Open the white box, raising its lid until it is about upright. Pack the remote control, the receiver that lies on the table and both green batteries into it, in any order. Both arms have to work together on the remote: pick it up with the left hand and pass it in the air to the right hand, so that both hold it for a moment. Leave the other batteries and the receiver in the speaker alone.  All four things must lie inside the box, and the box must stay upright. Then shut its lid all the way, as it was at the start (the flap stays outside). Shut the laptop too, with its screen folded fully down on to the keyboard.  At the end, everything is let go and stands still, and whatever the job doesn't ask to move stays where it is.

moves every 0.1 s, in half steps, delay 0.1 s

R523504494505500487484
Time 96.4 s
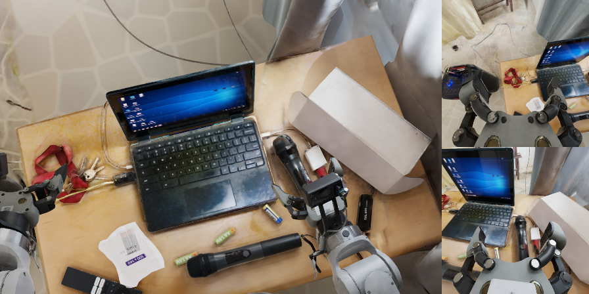C576 R534739300460525588591503541121e587718170 L415700290488554583599503512121e400716181

R545508489513502473484
R558512482516502467489
R558514480514502465500
R560518480514502463500
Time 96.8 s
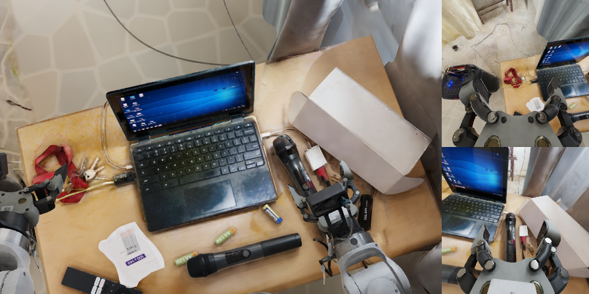C576 R543740298465523591590482539105e591714167 L415700290488554583599503512121e400716181

R560516480514500463500
R560518480514500465500
R560516482514502465500
R562520483514502463500
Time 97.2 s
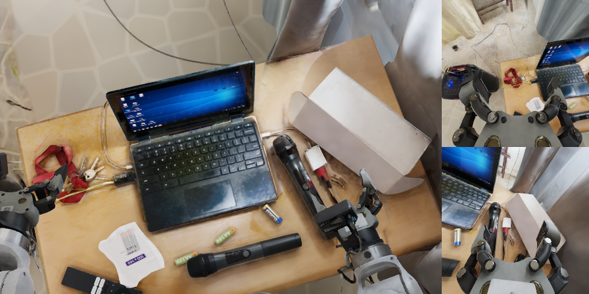C576 R555742295472520594583456535105e595707163 L415700290488554583599503512121e400716181

R562518483514502463500
R564520485514502465500
R564520485514502465500
R568524487514502465500
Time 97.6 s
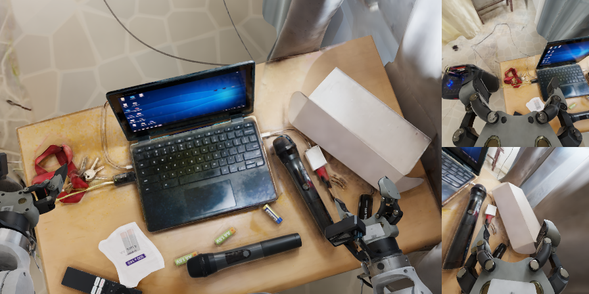C576 R567745292478515596569433527105e597702161 L415700290488554583599503512121e400716181

R568524489514502465500
R543516495508502479500
R537516496506500483500
R536512498508500481500
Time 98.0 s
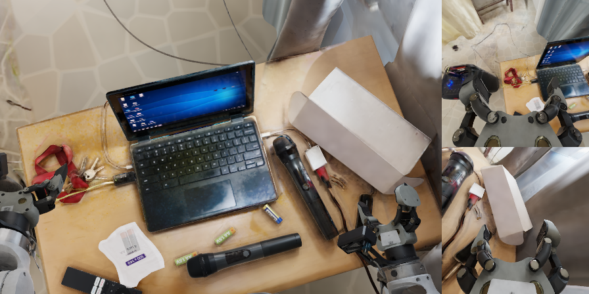C576 R578749291481511598555419520105e599701160 L415700290488554583599503512121e400716181

R540516498508502481500
R526508499505500487500
R522508500505500490500
R520504500505500490500
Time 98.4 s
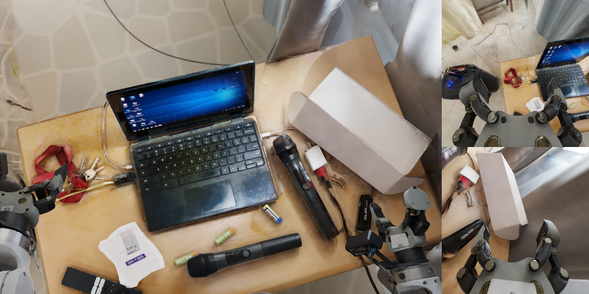C576 R584751290483508598545412515105e599701161 L415700290488554583599503512121e400716181

R518506500503500490500
R516504502503500492500
R516504502505500492500
R516504502505500492500
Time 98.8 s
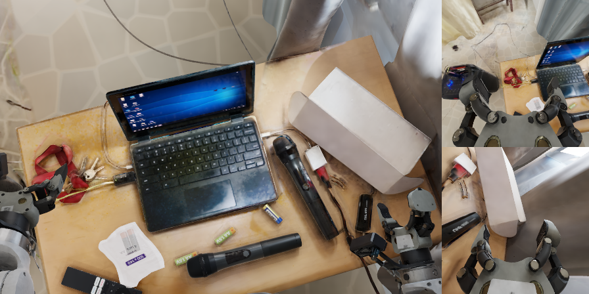C576 R588752290483507598540409513105e600702162 L415700290488554583599503512121e400716181

R514504502503500492500
R508502501
R504500500
hold
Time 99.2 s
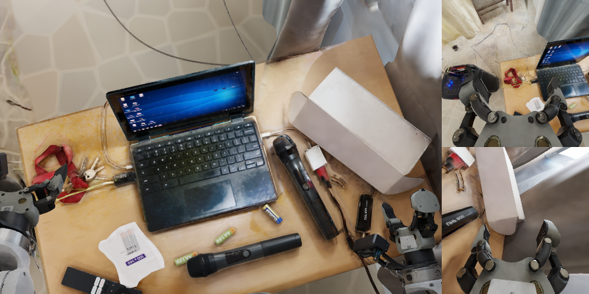C576 R590753290484506598536408512105e600702162 L415700290488554583599503512121e400716181

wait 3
R482498520496500500500
R462500536490502499500
R445496546490500499500
R442496548490498499500
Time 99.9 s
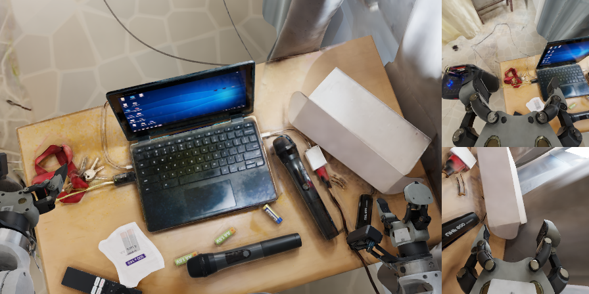C576 R586754294485512598535408516105e600704164 L415700290488554583599503512121e400716181

R442494550488498499500
R442492550488498499500
R444496548490498499500
R451502547492500499500
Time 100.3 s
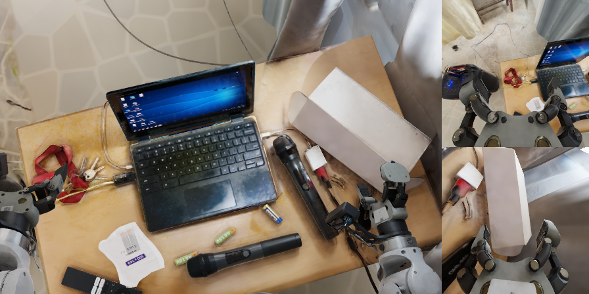C576 R576755303485522597534409525105e601710170 L415700290488554583599503512121e400716181

R468518539
R481530530
R493534529
R492524537
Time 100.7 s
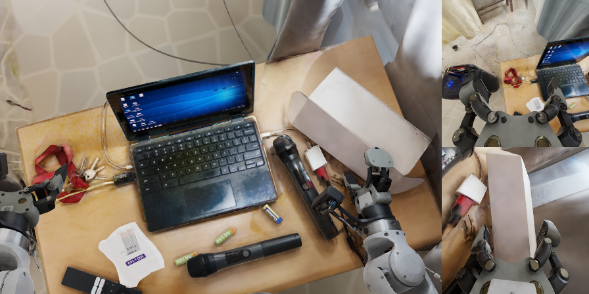C576 R571759311486524596533410528105e600717177 L415700290488554583599503512121e400716181

R489506543502498498500
R487496543504498498500
R484470518517498492500
R483452492528496485500
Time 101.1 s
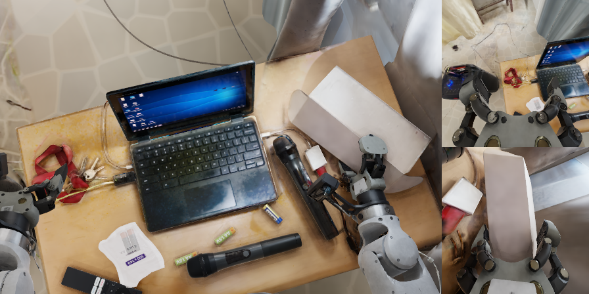C576 R569759318485521597531408524105e599721183 L415700290488554583599503512121e400716181

R477446475526496479500
R475446475521496472500
R476440481513498473500
R481438488507500477500
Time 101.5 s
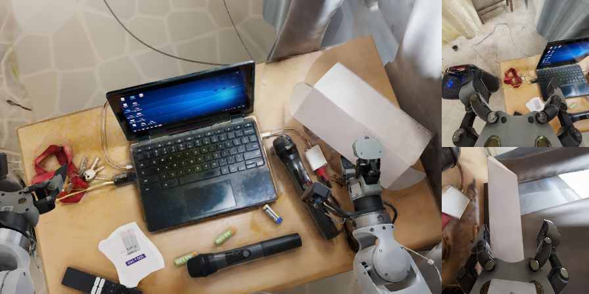C576 R565748315485506599514401508105e599719181 L415700290488554583599503512121e400716181

R489430495503502488500
R496430498
R506428505
R511428509500502498500
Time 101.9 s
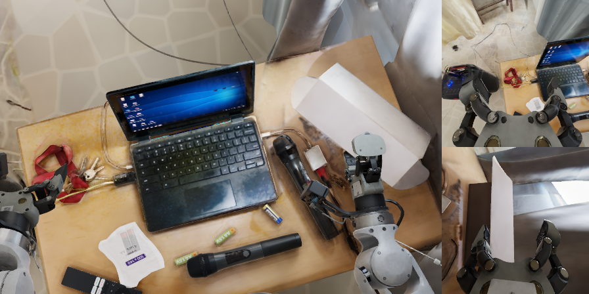C576 R564735315486506599507400507105e601717179 L415700290488554583599503512121e400716181

R514428516
R516430518
R517440530492506499500
R516448540484510498500
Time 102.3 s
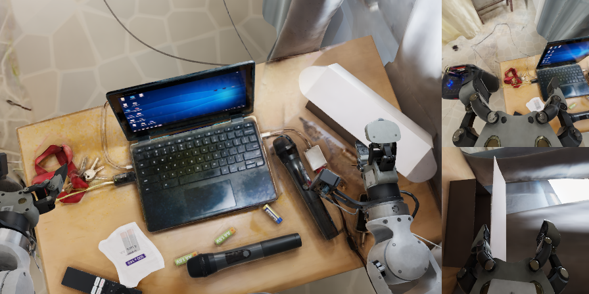C576 R567723318488509599506401510105e604717182 L415700290488554583599503512121e400716181

R513446548480510498500
R514452552476512497500
R522446553482506500500
R529444551490500501500
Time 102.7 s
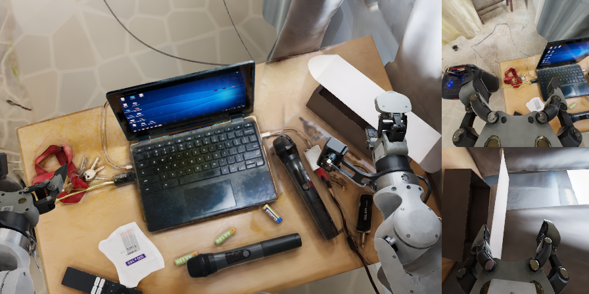C576 R570717326496528596506404528105e603723196 L415700290488554583599503512121e400716181

R529464533
R525474529494502499500e529486549
R523486529488500501500e539476552
R529478533492502495500
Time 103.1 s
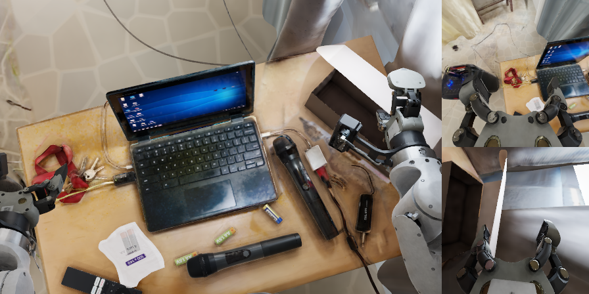C576 R575712333495535594507407535105e605724208 L415700290488554583599503512121e400716181

R519484524
R512490517496500500500e533472526
R512494515e542462523
R517496514494500495500
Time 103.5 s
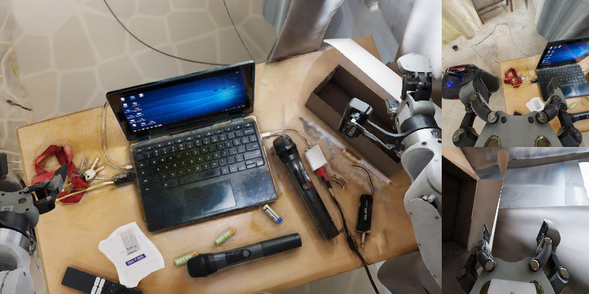C576 R578709338496538592507408538105e610720216 L415700290488554583599503512121e400716181

R513500511494500497500
R509496513e533464516
R509496513496500500500e541454514
R513500509492500495500
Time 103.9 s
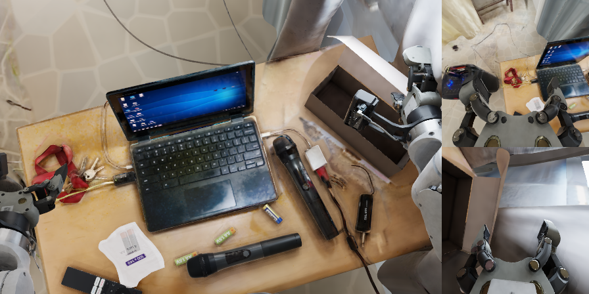C576 R580708340495540591507409541105e615715219 L415700290488554583599503512121e400716181

R509500507
R504498502e516478502
Re516480498
hold
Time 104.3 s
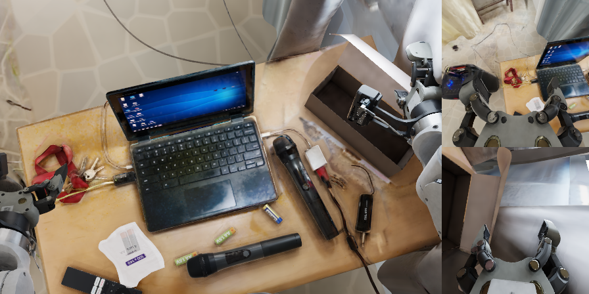C576 R581708342496542590506410543105e619710221 L415700290488554583599503512121e400716181

hold
hold
hold
R480506484498498502500 L501518488498514500460
R459510469494494501500 L505536476498528502460
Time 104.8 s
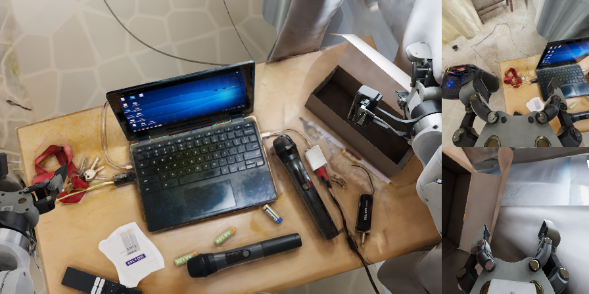C576 R581708341496543590505410543105e620709220 L416701290491554584600503509115e400716180

R442514461490490503500e514482498 L498548468496532502460e487482416
R440512461489488505500e520472502 L498552466494534499469e482474422
R440510463488486503461 L494554465492534501481
R439512465485486504461 L494554465494534501491
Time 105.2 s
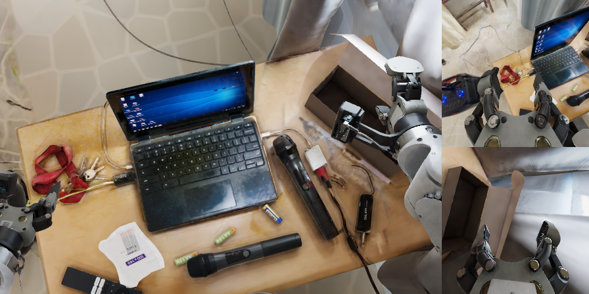C576 R571711334489549586505413550099e622706221 L418709285512556582599504483064e399713166

R437506467483484504473e519464526 L494550467494534501500
R435504469483484504491e525452531 L496550467494534501500
R439502471486484502500 L495548469494532501500
R439504471485482504500 L497548470494532501500
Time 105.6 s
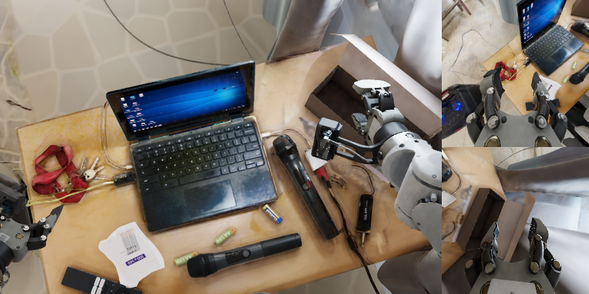C576 R558714326478559578503421561066e624701225 L418719278532559574590504457059e398710159

R439502471485484504500 L497548470494534501500
R439502471485484504500e514450540 L497548470494536499500
R439502471485482504500e512448540 L499550468494536501500
R443504472484484502500 L499548470496534502500
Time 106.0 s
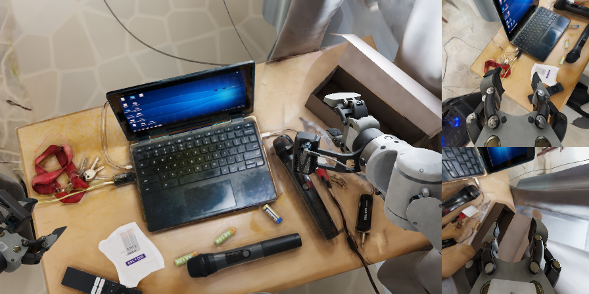C576 R545715319467567567499429570066e626695232 L419728272550562561576503435059e394705158

R443504472483484504500 L501544470496536504500e471468511
R441500473485484506500 L501546470496536504500e426392512
R439502473485484506500 L499548468493536507500
R437502473485484506500 L497558455491540511500e420338548
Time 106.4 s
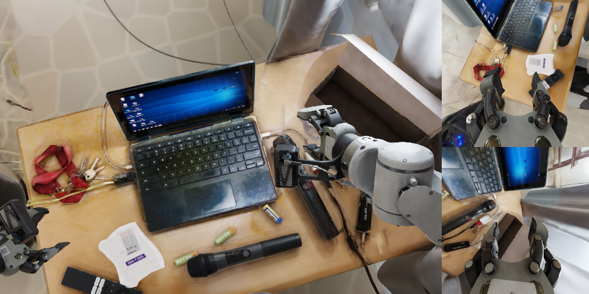C576 R533717312457573553492438578066e624692240 L420736267563562547557503418059e387695160

R435502473483484508500 L493560451491540513500e447370559
R435502473483484508500 L491554453493540513500e469404561
R435504471485484508500e472506539 L491550455494542515500e479424564
R435504471485484508500e474498539 L487552450496546518500e485434567
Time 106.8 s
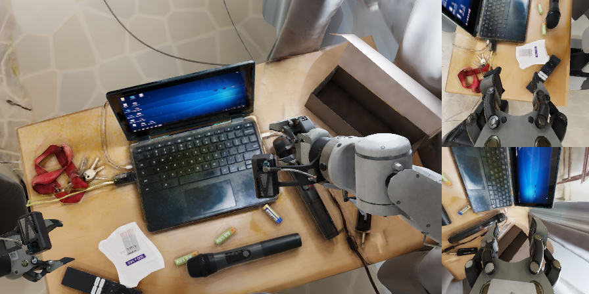C576 R521719306449577538485448584066e617698247 L422744261568567530537503407059e377675169

R439506471483486506500 L486554446496550522500e489444565
R437504471483486506500 L484556444495554524500e493454564
R439504471485486506500 L486554448495554524500e497466562
R448504476487488505500e476490532 L488544459496546522500e499480550
